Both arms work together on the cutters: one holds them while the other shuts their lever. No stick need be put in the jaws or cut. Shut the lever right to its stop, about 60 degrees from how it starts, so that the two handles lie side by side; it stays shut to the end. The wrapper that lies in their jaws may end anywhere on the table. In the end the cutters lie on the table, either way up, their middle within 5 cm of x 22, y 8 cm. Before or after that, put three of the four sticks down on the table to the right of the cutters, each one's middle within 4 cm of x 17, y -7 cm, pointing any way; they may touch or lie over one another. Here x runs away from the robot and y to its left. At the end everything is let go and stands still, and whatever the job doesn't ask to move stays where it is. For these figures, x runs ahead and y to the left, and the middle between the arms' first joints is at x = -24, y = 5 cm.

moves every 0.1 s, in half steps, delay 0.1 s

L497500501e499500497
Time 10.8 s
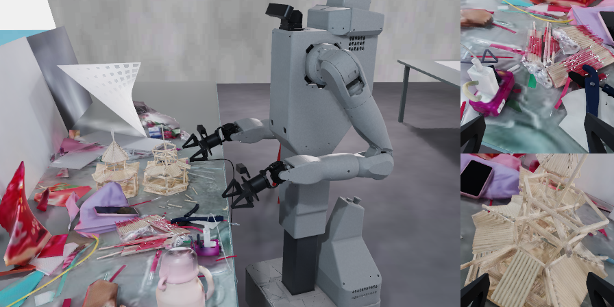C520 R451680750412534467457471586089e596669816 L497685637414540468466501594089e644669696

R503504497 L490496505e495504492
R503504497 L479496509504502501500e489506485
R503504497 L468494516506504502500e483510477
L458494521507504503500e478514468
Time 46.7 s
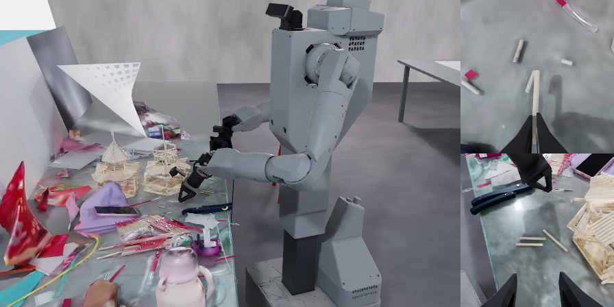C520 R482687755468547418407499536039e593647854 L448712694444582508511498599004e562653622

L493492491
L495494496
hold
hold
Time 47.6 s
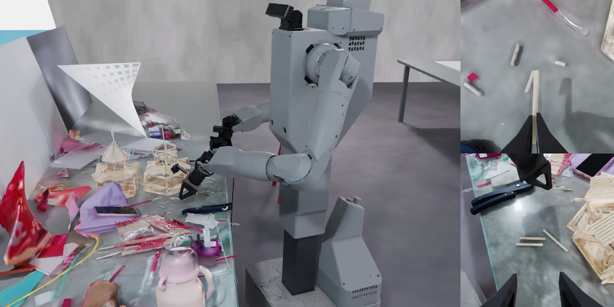C520 R482687755468547418407499536039e593647854 L450709696442581509515500599004e563652621

L559512554501518498497
L556510551501516498497
L555508548501516498497
L557508553501516498497e504498495
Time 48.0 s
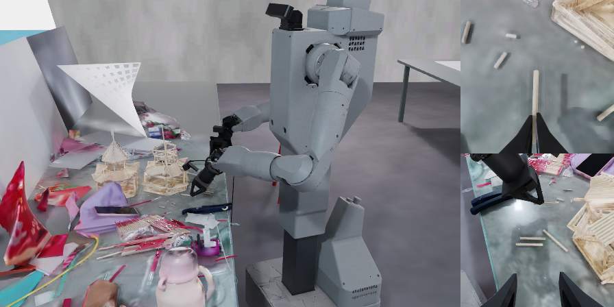C520 R482687755468547418407499536039e593647854 L459711706443581515525499597003e566653621

L554508550501516498497e500496496
L552508549501516498497
L546502547500516500497
L534502536500512500497
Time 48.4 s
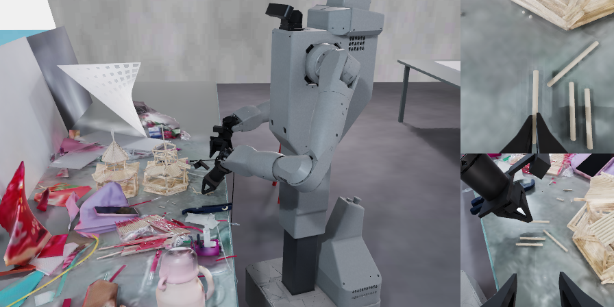C520 R482687755468547418407499536039e593647854 L471712717446582522537499593003e567653620

L525516524501506498497
L512524513
L506524507e493498502
L507522509e489496500
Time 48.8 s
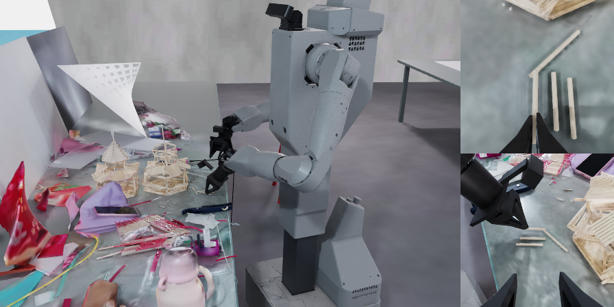C520 R482687755468547418407499536039e593647854 L474715719447581523540500592003e567653620

L505510510500504500514
L500502506500502500512
L502502507501502498509
L504502508
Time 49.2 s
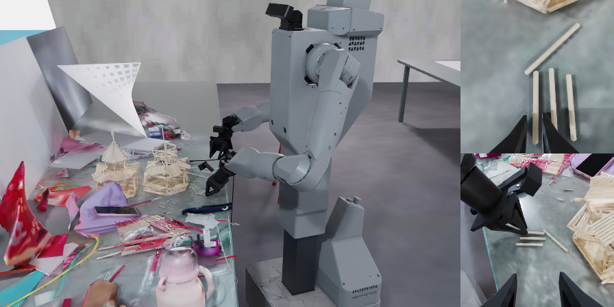C520 R482687755468547418407499536039e593647854 L475716720447581523540500591013e566653620

L504502508
L504502508
L508468501502500501500
L511436493503500503500
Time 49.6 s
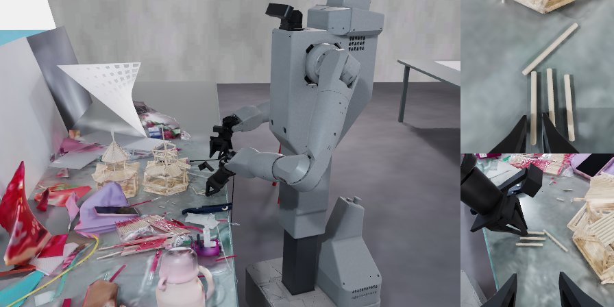C520 R482687755468547418407499536039e593647854 L475716720447582524541500591014e566652619

L522410474506500513515
L527410444506498519515
L539418429506498519520
L544418429506498517513
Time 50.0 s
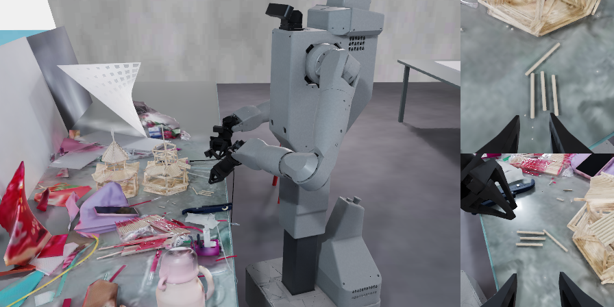C520 R482687755468547418407499536039e593647854 L481699717441575529542499591029e572648612

L524450453505498510508
L506482479e525492486
Le507506503
L500500504
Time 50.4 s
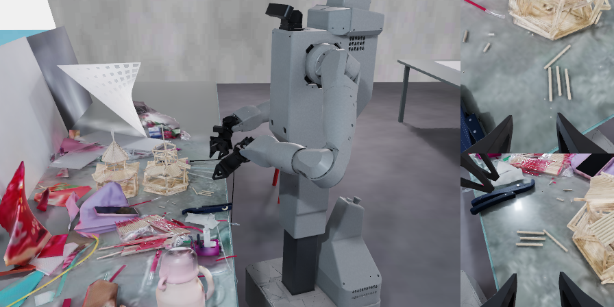C520 R482687755468547418407499536039e593647854 L484690708435570529541500591039e580642603

L505502504
L504502501
hold
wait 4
L473510492499506497496
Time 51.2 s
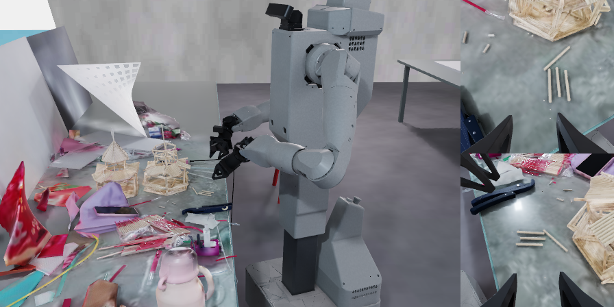C520 R482687755468547418407499536039e593647854 L484691709435570529541499591039e580642604

L448522485498510495500
L422522473494510498500
L439508479496506500500
L444508483496508499495
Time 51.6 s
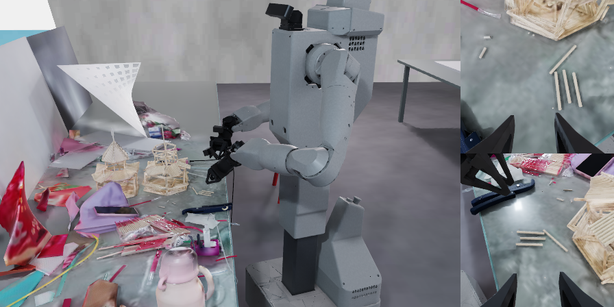C520 R482687755468547418407499536039e593647854 L476695707440573533547499588036e574641604

L441518487497512497495
L427522479495512496500
L441508480496506499500
L442508483496506499500
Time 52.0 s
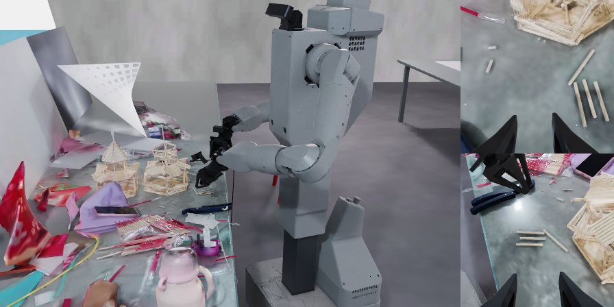C520 R482687755468547418407499536039e593647854 L467699705446575537554498584031e568639605

L440516484495510496500
L432522481493512495500
L442506485496508500500
L449502487497506501491
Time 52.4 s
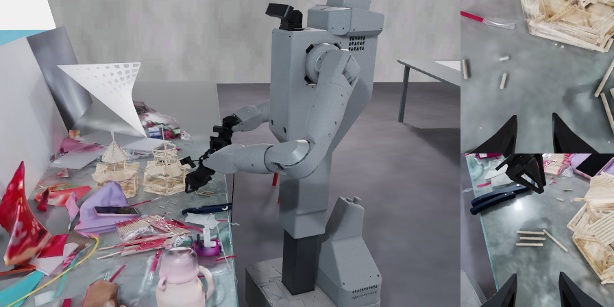C520 R482687755468547418407499536039e593647854 L455703701451578538560499580031e558636607

L459510489498506499491e461478507
L465512491496506499495e463480508
L465502491
L464496493499502502500
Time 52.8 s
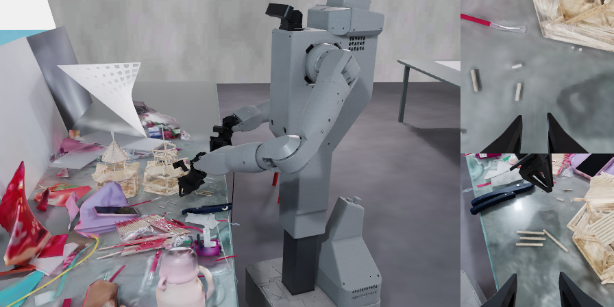C520 R482687755468547418407499536039e593647854 L449707699454580539564499577022e552633608

L475498497500504500500
L479500494
L481500495498502499500
L482502496
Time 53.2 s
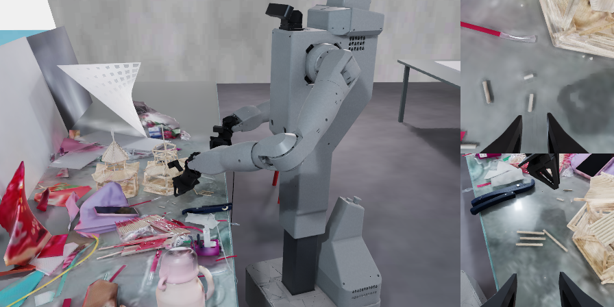C520 R482687755468547418407499536039e593647854 L445707698455580540565499576022e549632610

L482502497498504499500
L485500499
L490498498
L494496498
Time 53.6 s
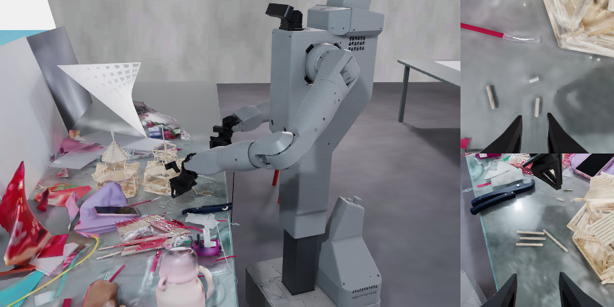C520 R482687755468547418407499536039e593647854 L443708698457581540566499575022e547631611

L496496499
L496496499
hold
Le506506502
Le506508502
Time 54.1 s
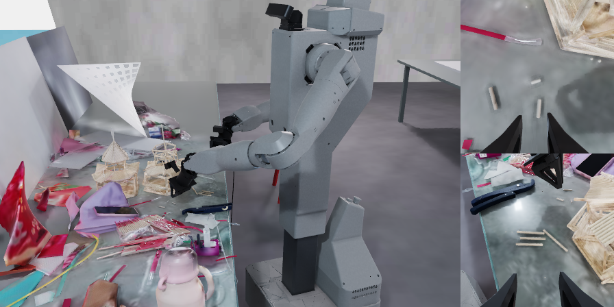C520 R482687755468547418407499536039e593647854 L442707697456581540566499575022e546631611

hold
L504504501
hold
hold
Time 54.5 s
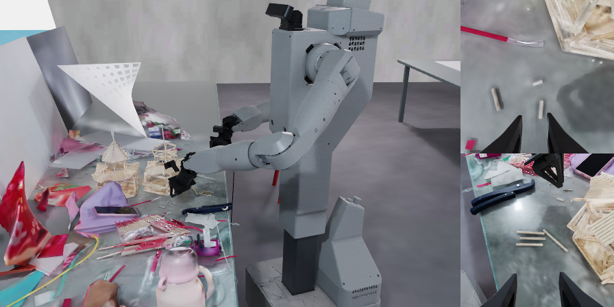C520 R482687755468547418407499536039e593647854 L441707697456581540566500575022e547631611

hold
hold
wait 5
L497518507504502506500
L496538516509504510500
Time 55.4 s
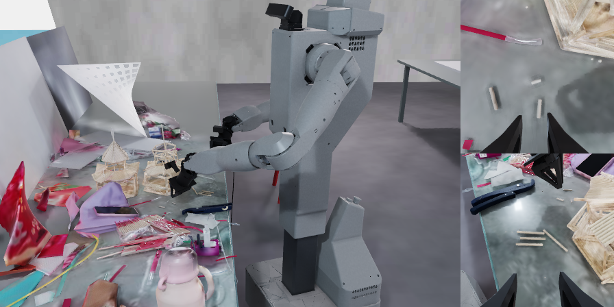C520 R482687755468547418407499536039e593647854 L442707698456580540567500575022e547632611

L497544514506502507500
L507542511
L501524509
L497514507e505520515
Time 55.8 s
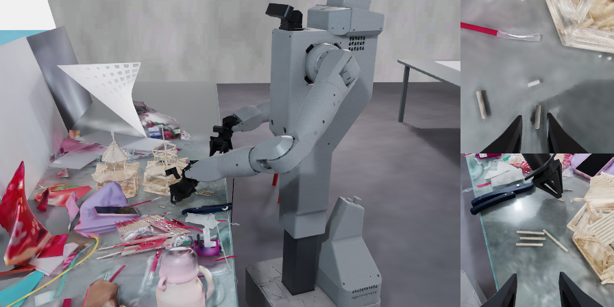C520 R482687755468547418407499536039e593647854 L441715699453577543567500574022e548635613

L496510505e506518513
L503514503
L507516503
L505514504
